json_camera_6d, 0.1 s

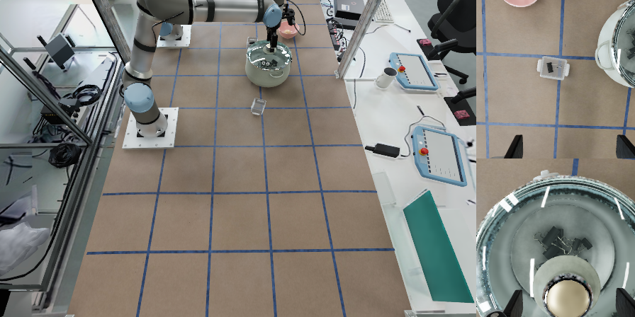R 166 -580 1265, 0 48 88, 10 87 -48, 88. L 47 -878 1220, 0 50 87, 4 86 -50, 88. Camera 1015, 0 -48 -88
{"right": {"position": [0.166, -0.580, 1.265], "rotation": [0.995, -0.090, 0.045, 0.101, 0.871, -0.482], "gripper": 0.088}, "left": {"position": [0.047, -0.878, 1.220], "rotation": [0.999, -0.034, 0.020, 0.039, 0.864, -0.501], "gripper": 0.088}}

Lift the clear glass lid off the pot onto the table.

{"right": {"position": [0.166, -0.580, 1.264], "rotation": [0.995, -0.090, 0.045, 0.100, 0.871, -0.482], "gripper": 0.047}, "left": {"position": [0.047, -0.878, 1.220], "rotation": [0.999, -0.034, 0.020, 0.039, 0.864, -0.501], "gripper": 0.088}}
